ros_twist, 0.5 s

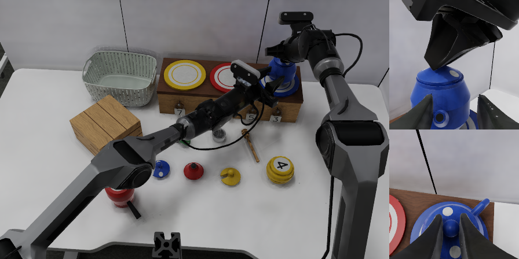R 595 -233 209, 69 11 -72, 16 -99 -1, 14. L 542 -203 173, 70 -71 0, -71 -70 0, 38. Camera -205 -59 891, 61 5 -79, 9 -100 0

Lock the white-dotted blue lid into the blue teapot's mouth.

right_twist: {linear: {x: 0.000, y: 0.001, z: 0.001}, angular: {x: 0.00, y: 0.00, z: -0.21}}
right_gripper: {position: 0.000}
left_twist: {linear: {x: -0.001, y: -0.011, z: 0.001}, angular: {x: 0.00, y: 0.00, z: 0.00}}
left_gripper: {position: 0.036}
